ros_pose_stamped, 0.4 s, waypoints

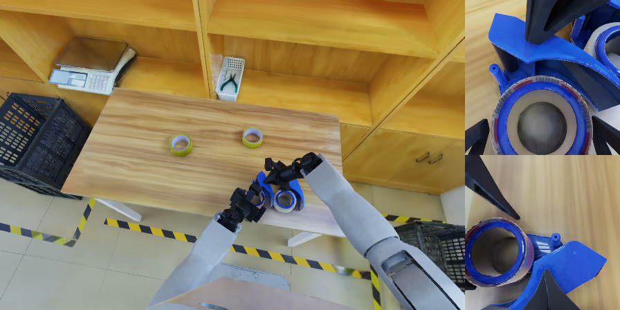R 493 3 75, -16 66 -74, 98 5 -17, 0. L 421 40 51, 64 -36 -68, -47 -88 2, 89. Base. Head 11 63. Camera 147 72 951, 45 9 -89, 20 -98 0
right_pose: {position: {x: 0.4929, y: 0.0026, z: 0.0754}, orientation: {x: -0.665, y: -0.653, z: -0.185, w: 0.313}}
right_gripper: {position: 0.0000}
left_pose: {position: {x: 0.4213, y: 0.0400, z: 0.0506}, orientation: {x: 0.889, y: -0.221, z: 0.387, w: 0.105}}
left_gripper: {position: 0.0894}
base: {forward: 0.0000, left: 0.0000, turn_left: 0.000}
head: {pan: 0.200, tilt: 1.103}

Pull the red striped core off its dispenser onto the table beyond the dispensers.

right_pose: {position: {x: 0.4922, y: 0.0040, z: 0.0742}, orientation: {x: -0.665, y: -0.653, z: -0.185, w: 0.313}}
left_pose: {position: {x: 0.4281, y: 0.0354, z: 0.0421}, orientation: {x: 0.889, y: -0.221, z: 0.387, w: 0.107}}
left_gripper: {position: 0.0893}
head: {pan: 0.200, tilt: 1.105}
